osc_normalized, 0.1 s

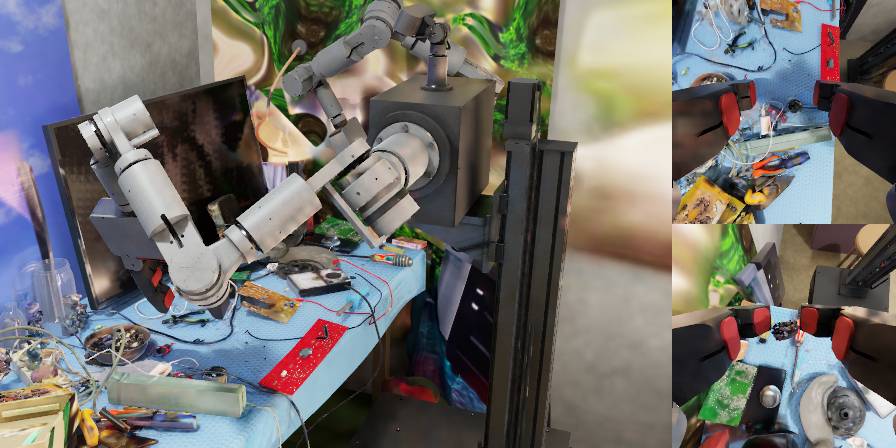R 217 -403 128, -49 -7 -87, -14 99 -1, 21. L 384 366 169, -5 -50 -87, -100 2 5, 106. Camera -420 1593 866, 35 -87 -34, -93 -37 0

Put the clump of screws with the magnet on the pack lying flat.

[-0.005, -0.038, -0.006, -0.009, -0.007, 0.014, 0.78, 0.000, 0.000, 0.000, 0.000, 0.000, 0.000, -1.00]
